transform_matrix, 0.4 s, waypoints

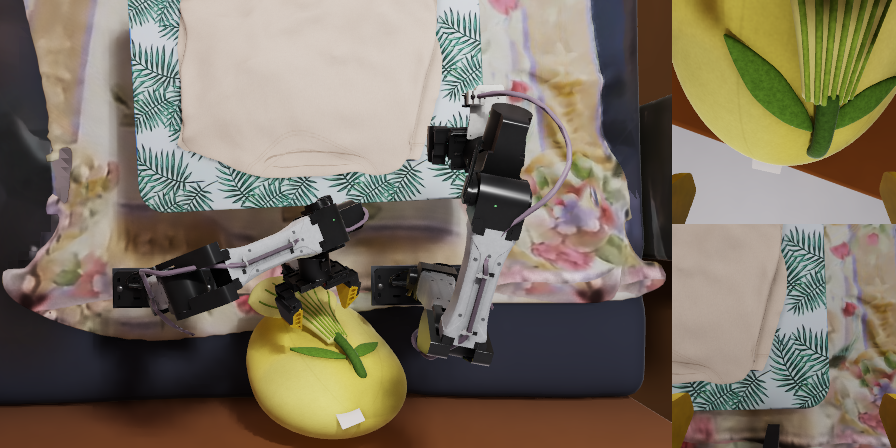R 278 -300 582, 47 0 -88, 2 -100 0, 94. L -35 -53 405, -89 -11 -45, 31 -85 -42, 93. Camera 155 -63 1782, -2 -1 -100, -1 -100 1
right matrix: 0.884 0.017 0.467 0.278 0.017 -1.000 0.004 -0.300 0.467 0.005 -0.884 0.582; gripper: 0.094
left matrix: 0.337 0.313 -0.888 -0.035 0.512 -0.853 -0.106 -0.053 -0.790 -0.418 -0.448 0.405; gripper: 0.093

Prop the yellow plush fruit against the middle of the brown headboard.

right matrix: 0.884 0.017 0.468 0.278 0.017 -1.000 0.004 -0.300 0.468 0.005 -0.884 0.582
left matrix: 0.368 0.309 -0.877 -0.033 0.484 -0.869 -0.103 -0.055 -0.794 -0.386 -0.470 0.408; gripper: 0.094
